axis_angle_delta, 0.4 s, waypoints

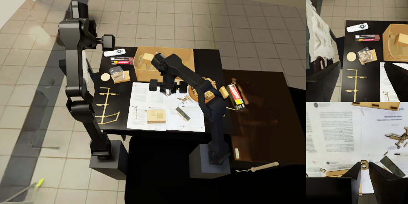R 302 -27 97, -4 -2 -100, -5 -100 3, 10. L 392 303 334, 55 2 -84, 3 -100 0, 67. Camera -180 35 934, 46 1 -89, 4 -100 1

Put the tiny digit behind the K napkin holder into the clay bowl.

right position: 0.5 -1.9 1.2; rotation: 0.00 -0.01 -1.00 3.5; gripper: 0.6
left position: 0.0 0.0 0.0; rotation: 0.35 0.52 -0.78 0.1; gripper: 6.7
